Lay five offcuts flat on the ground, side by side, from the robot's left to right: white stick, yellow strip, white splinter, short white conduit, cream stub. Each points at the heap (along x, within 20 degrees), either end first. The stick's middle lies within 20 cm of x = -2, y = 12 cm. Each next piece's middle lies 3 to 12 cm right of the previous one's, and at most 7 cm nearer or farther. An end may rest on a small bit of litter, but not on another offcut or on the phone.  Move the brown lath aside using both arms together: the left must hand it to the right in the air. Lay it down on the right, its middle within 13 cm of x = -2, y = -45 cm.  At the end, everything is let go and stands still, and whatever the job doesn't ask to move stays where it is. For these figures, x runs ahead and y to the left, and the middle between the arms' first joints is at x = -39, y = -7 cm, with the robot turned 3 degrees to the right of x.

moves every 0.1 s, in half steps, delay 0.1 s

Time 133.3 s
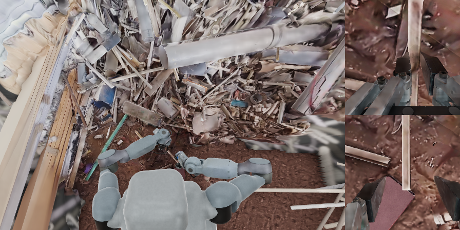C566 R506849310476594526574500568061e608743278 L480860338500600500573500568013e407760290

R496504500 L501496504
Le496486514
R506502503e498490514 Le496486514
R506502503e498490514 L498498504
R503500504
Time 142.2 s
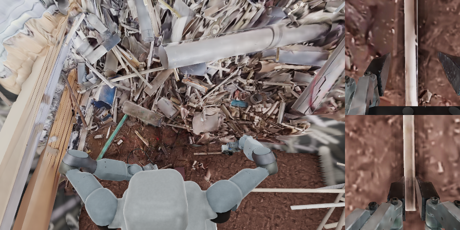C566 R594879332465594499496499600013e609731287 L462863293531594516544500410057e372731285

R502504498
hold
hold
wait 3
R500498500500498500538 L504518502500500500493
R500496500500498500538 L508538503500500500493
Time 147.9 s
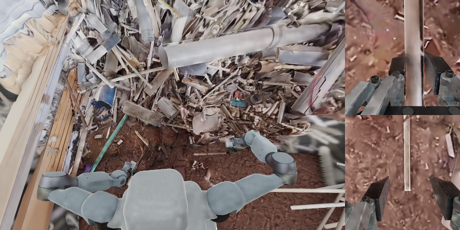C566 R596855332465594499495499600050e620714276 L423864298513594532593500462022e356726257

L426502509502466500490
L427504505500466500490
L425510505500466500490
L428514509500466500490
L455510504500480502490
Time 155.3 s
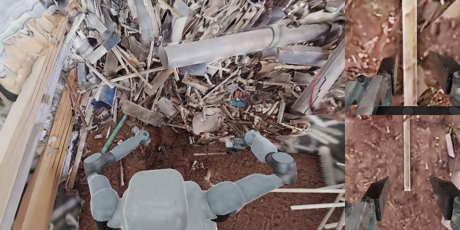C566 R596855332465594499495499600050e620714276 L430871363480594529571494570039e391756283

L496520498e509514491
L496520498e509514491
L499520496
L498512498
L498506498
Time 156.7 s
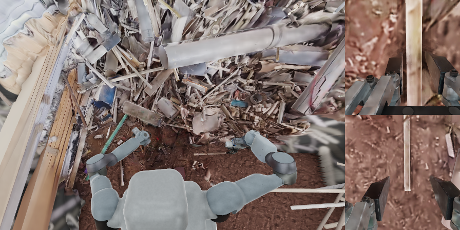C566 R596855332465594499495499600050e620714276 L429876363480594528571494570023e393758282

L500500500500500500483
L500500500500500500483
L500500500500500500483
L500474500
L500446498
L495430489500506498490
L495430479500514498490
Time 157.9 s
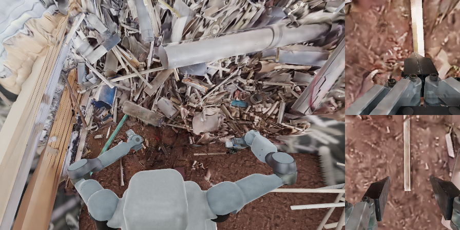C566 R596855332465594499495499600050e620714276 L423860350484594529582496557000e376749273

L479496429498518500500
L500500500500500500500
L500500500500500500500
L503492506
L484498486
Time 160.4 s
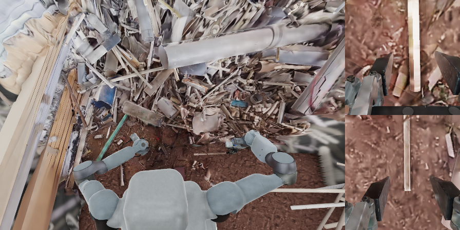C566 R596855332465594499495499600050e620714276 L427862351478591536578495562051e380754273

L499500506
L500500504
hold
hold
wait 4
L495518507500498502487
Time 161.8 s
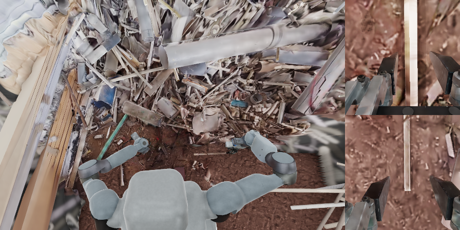C566 R596855332465594499495499600050e620714276 L426870356477590536577494564038e385758275

L496520501
L496520501
L496520501
L494518499
L498518500
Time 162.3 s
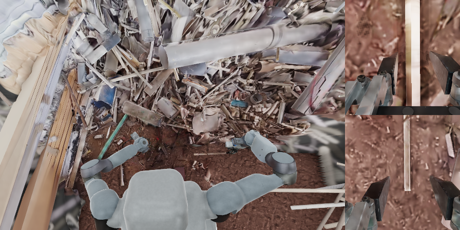C566 R596855332465594499495499600050e620714276 L425874358476590536577494564038e387759275

L498518500
L498516500
L496512498e505510493
L500508496e503508492
L500504496
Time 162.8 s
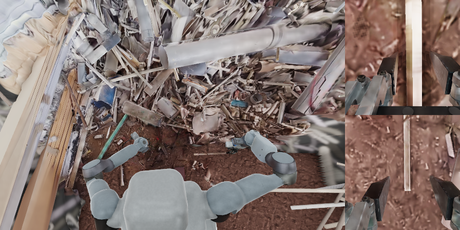C566 R596855332465594499495499600050e620714276 L424877359476590536577495564038e389760275

hold
L500502496
L500502496
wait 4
L500502498500500500461
L500502498500500500461
L498500498500500500473
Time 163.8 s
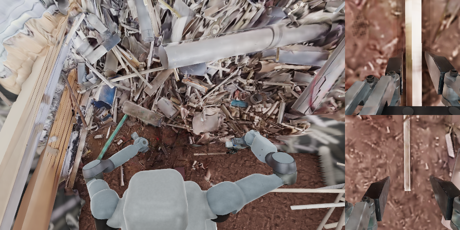C566 R596855332465594499495499600050e620714276 L424877358477590536577494564022e389760275

L498500500500500500483
L498500500500500500483
L500500500500500500483
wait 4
L500474500
L498448498
L499430494500508500490
L500426484500514498490
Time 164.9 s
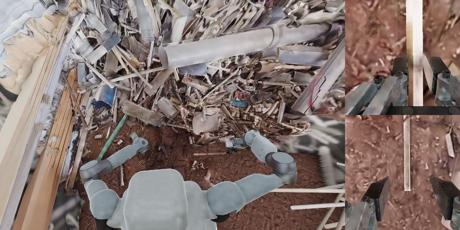C566 R596855332465594499495499600050e620714276 L423872356476591535577496563018e385758273

L490442465500518500490
L488458448500520500490
L486474438498520500490e448476447
L484486434496520500490e455478444
L484492434496520498490
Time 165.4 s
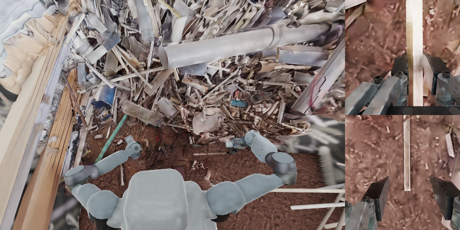C566 R596855332465594499495499600050e620714276 L418862344481591536586498551018e372750265

L482492435498520498490
L480496433498518500490
L483500429498520500490
L482502431496520500490
L478506431496518501490
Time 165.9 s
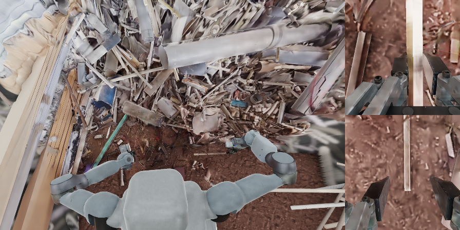C566 R596855332465594499495499600050e620714276 L412862327487592536593499536018e362742253

L482516437498518500490
L484528437496520500490e485484462
L489520460496512500490e493496475
L493526479498508500490
L493532491500510500490
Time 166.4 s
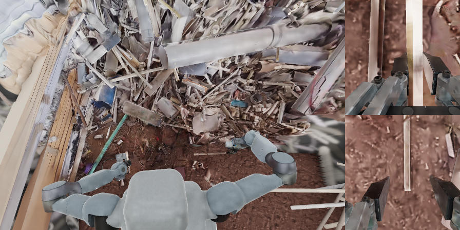C566 R596855332465594499495499600050e620714276 L408866313493594534598500522018e358737246

L490540483498512502490
L495524489500506502490
L498518500502502500490
L501520504502502500490
L500522504
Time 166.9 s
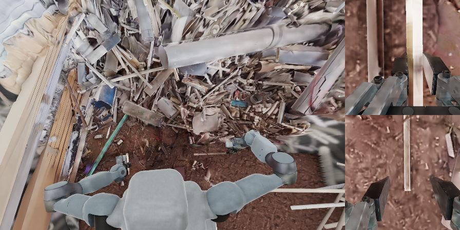C566 R596855332465594499495499600050e620714276 L406873310494594534599500517018e359739246

L501518504500502500490
L501514506
L500514504
L501514504500502500490
L501514504
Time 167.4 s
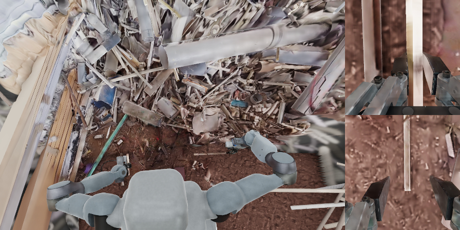C566 R596855332465594499495499600050e620714276 L406878310494594534599500516017e360741247

L501508506
L503502504
L503500504
L503500504
L503498506
L503498506
L503498504
L501498504
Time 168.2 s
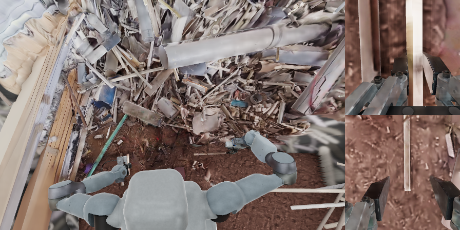C566 R596855332465594499495499600050e620714276 L406879310494594534599501515017e361742247

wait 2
L500498502502502500537
L500496502502502500537
L500472496500500500532
L499450492500498500513
L494434503504486497500
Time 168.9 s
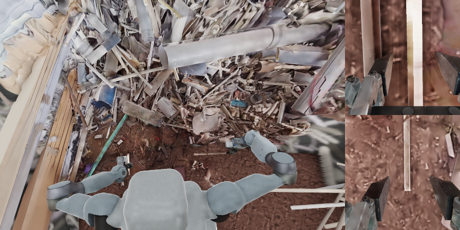C566 R596855332465594499495499600050e620714276 L406876309494594534599501515052e360740246

L490428513507472495500
L473438525508466497500
L466452532508468497500
L451470540508468497500
L444480547508466497500
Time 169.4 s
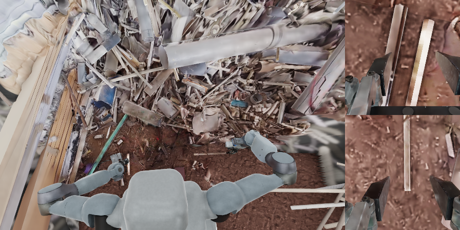C566 R596855332465594499495499600050e620714276 L400862314488592537592496539053e356734243

L439490551508466499500e503510492
L437494555508466499500e507516495
L439498549508466497500
L435498548508466499500
L437498549508464499500
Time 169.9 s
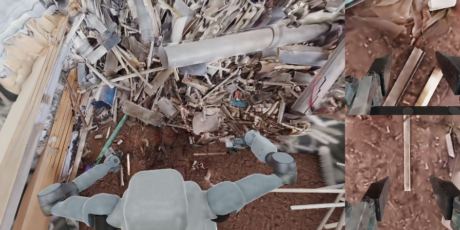C566 R596855332465594499495499600050e620714276 L386860326479590538576490564053e357736243

L439498553508464497500
L439496555510466497500
L435494554510466499500
L439496553508466499500
L437494555508464499500
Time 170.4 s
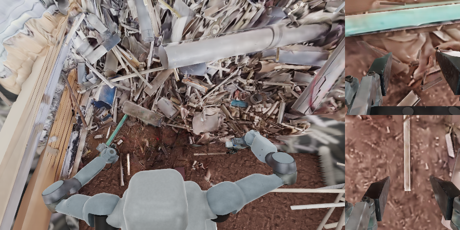C566 R596855332465594499495499600050e620714276 L372860338470588536553484583053e360741246

L435494554508464499500
L435494552508464499500e524534519
L435494550508464497500e528534520
L435498548508464497500
L438498543508468499500
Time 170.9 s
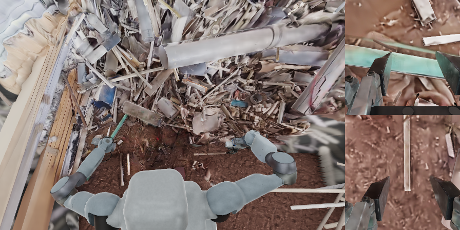C566 R596855332465594499495499600050e620714276 L358859351462587531524477594053e365748251

L449494540508472499500
L458496531504478499500
L473498519502486500500
L478496515502490500500
L478498513502488500500
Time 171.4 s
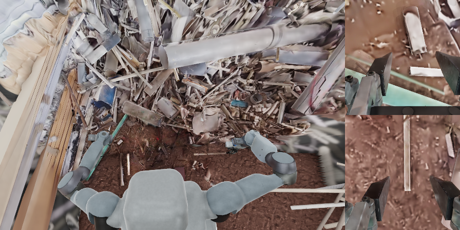C566 R596855332465594499495499600050e620714276 L349859359458586528506472596053e370752258

L478496517504488500500
L482498514502490500500
L484498512502492500500
L484496512502492500500
L484498512502492498500
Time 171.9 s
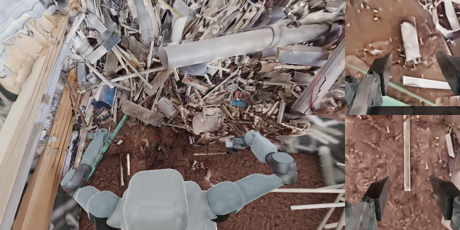C566 R596855332465594499495499600050e620714276 L345859362456586525498471596053e373753261

L484498512502492498500
L489498509
L496498503
hold
hold
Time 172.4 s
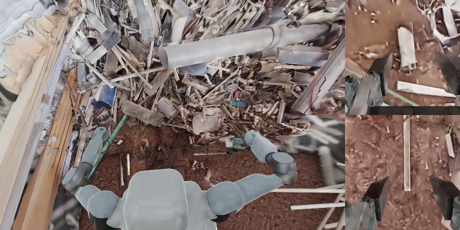C566 R596855332465594499495499600050e620714276 L343859363455586524494470595053e374753264

hold
L493520505500496500493
L487540508500490500493
L490532503500492500494
L484526500500492500500
L482528502500492500500
L490532503500492500500
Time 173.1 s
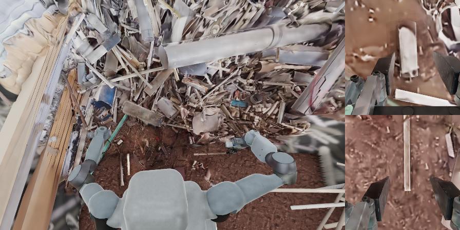C566 R596855332465594499495499600050e620714276 L341866365454586522488469595046e379756268

L490524503500494500500
L488518500
L490514501
L492514501
L494514503
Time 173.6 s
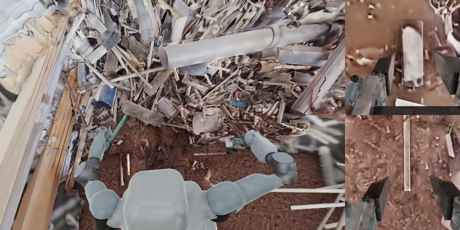C566 R596855332465594499495499600050e620714276 L339871365454586521486469594046e385758273

L494514503
L492512501
L496506500
hold
hold
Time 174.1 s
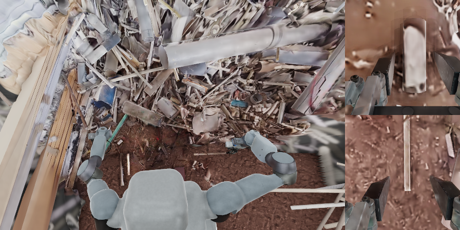C566 R596855332465594499495499600050e620714276 L338874365454586521485469594046e387759275

hold
L498500500500500500460
L498500502500500500460
L498500502500500500464
L502500502500500500475
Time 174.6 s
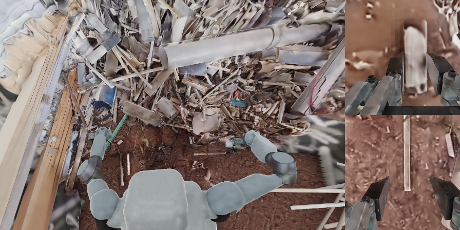C566 R596855332465594499495499600050e620714276 L338874365454586521485470594025e387759275

L502500500500500500475
L500500500500500500475
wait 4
L505482495
L510464487
L520450484500508500490
L534448482498516500490
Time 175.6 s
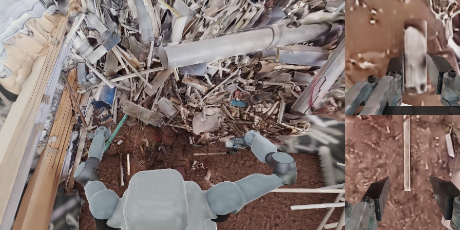C566 R596855332465594499495499600050e620714276 L338870364453586520485470594025e384758272

L549454478498524502490
L560462475498528502490
L568476468496530501490
L568482468496530503490
L573490467494530503490
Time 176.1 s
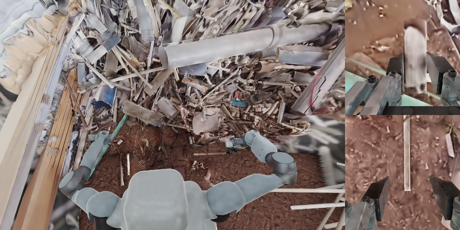C566 R596855332465594499495499600050e620714276 L349859358456586527505472596025e370752258

L573496467494530501490e485496460
L573500467496530501490e489500462
L571504465496528501490
L571504467496528501490
L571504467494530501490
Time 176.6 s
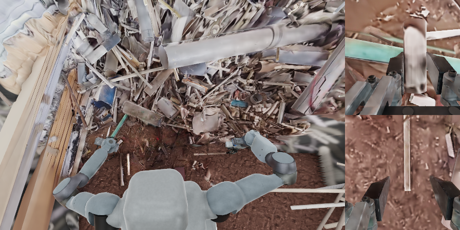C566 R596855332465594499495499600050e620714276 L365858350461586534529476593025e366750249

L571504465494530503490
L571502467496528503490
L573504465496528501490
L569504462494528501490
L569504464494530503490
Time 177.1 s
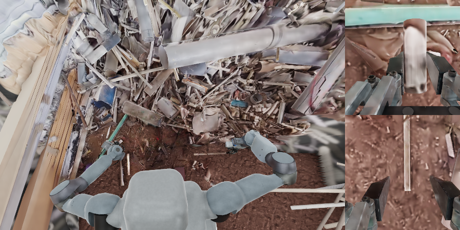C566 R596855332465594499495499600050e620714276 L381858343468586540552481583025e364748246

L569504464494530503490e500504482
L569504462494528501490e502506482
L569504462496526501490
L571502467496528501490
L571506463494528501490
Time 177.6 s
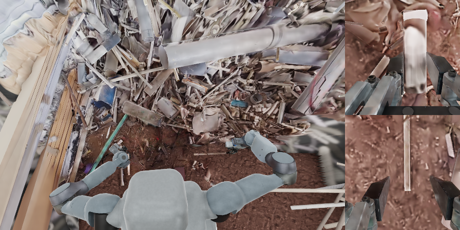C566 R596855332465594499495499600050e620714276 L398858335476587544572486568025e364748243

L567504464494528503490
L569502462494528503490
L571502465496528501490
L571502467496528501490
L571510467494528501490
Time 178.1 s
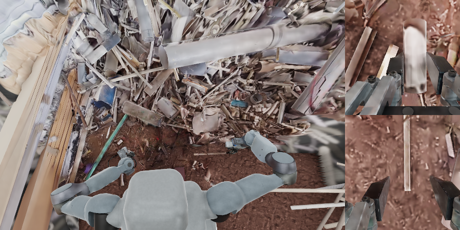C566 R596855332465594499495499600050e620714276 L413859327483588545586491549025e364748243

L570514469494528501490e515520496
L564524472496528501490e517524494
L558534469496528501490
L542548473494526503490
L525550481496520503490
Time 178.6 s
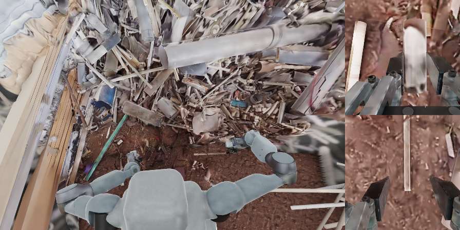C566 R596855332465594499495499600050e620714276 L429864320493589544596494527025e367752243

L513542492498516504490
L505524495498510502490
L500520498
L500520500
L500522498500502500490
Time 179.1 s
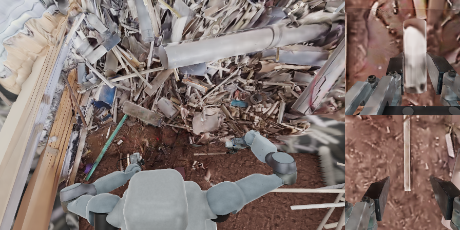C566 R596855332465594499495499600050e620714276 L431872318496590543598496517025e370755245

L502520498498504500490
L499518496
L500516498
L500516500
L502516500500502500490
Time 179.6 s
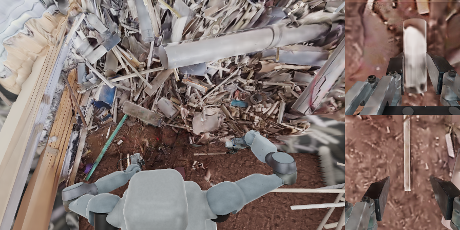C566 R596855332465594499495499600050e620714276 L431876318497590543599496515025e371757245

L500510498
L500504498
hold
hold
L502498498500500500527
L502498498500500500527
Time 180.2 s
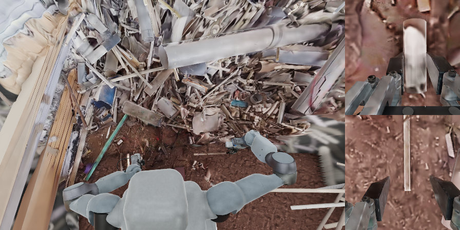C566 R596855332465594499495499600050e620714276 L431878318497590543599496515026e371757245

L500474496500500500524
L501450492500502500508
L492434499500512500500
L485430510498520502500
L463442524498524502500
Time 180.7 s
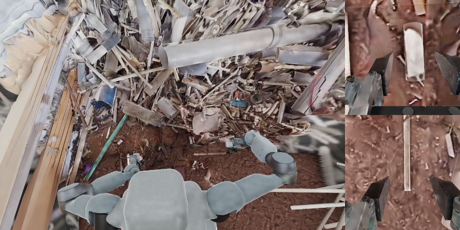C566 R596855332465594499495499600050e620714276 L430869317498591542600497509051e367752245

L458456533498524500500
L438474541500524504500
L438484545500524504500e480464499
L432494544498522504500e484470500
L430496546498522504500
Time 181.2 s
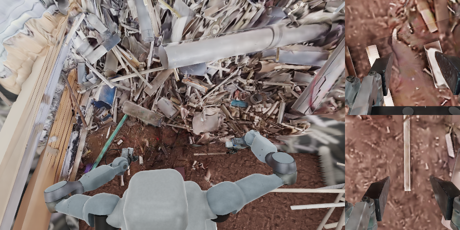C566 R596855332465594499495499600050e620714276 L419862324507592539599498486051e359740246

L427496549500522504500
L428498547500522504500
L428502543498522504500
L428500543498522504500
L426500545498522504500
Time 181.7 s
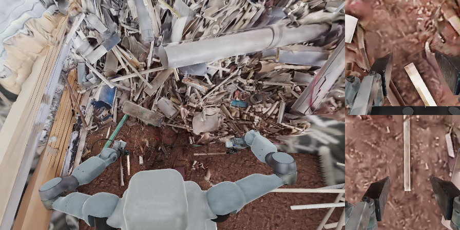C566 R596855332465594499495499600050e620714276 L404861335515593535593499464051e357734249

L426500545498522504500
L450500530500510504500
L458500527500508504500
L467502524498514502500e504490529
L456498531500514502500e504488531
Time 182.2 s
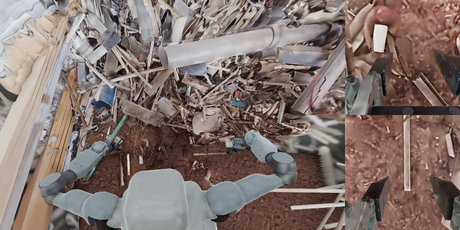C566 R596855332465594499495499600050e620714276 L392862342518594530587500450051e357732254

L469498520500508502500
L476500513500506502500
L482500514500508502500
L478498517500506502500
L482498516500504500500
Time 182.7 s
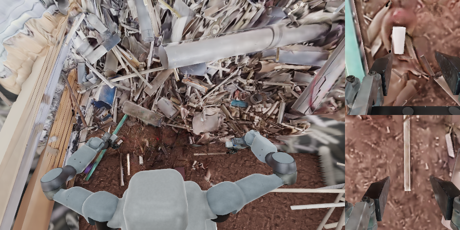C566 R596855332465594499495499600050e620714276 L385862346519594528582500443051e358731259

L484498512500504500500
L485500510500504500500
L487500510500504500500
L487500510500506502500
L491498509
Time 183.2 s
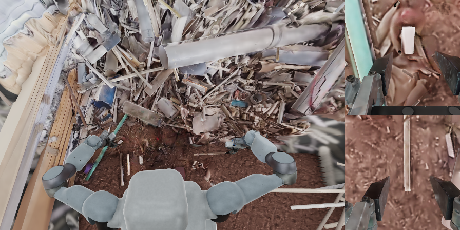C566 R596855332465594499495499600050e620714276 L382862348520594527580500439051e359731261

L497498506
hold
hold
hold
L505518507502502502480
L509536511505506505480
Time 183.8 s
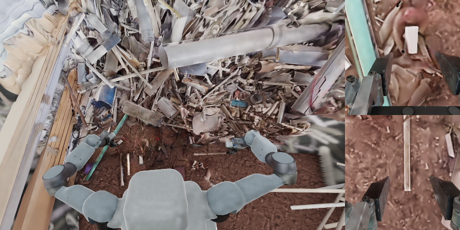C566 R596855332465594499495499600050e620714276 L381862350520594527579501438049e360732262

L513548510505508507486
L506548503503506506500
L503538504501504506500
L498522500
L500518502
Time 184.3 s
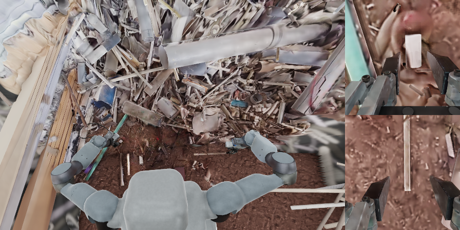C566 R596855332465594499495499600050e620714276 L384871353517594529575507434033e364737266

L498520502
L502520500
L500518500
L500518500
L500518500
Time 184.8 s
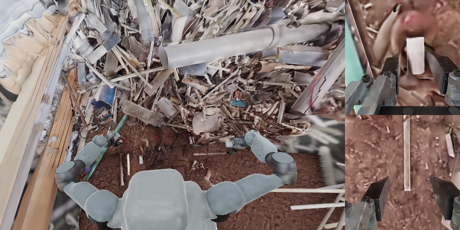C566 R596855332465594499495499600050e620714276 L384875354516594529575507434033e366740269

L500518498
L500512498
L499506496
L499502496
L499502496
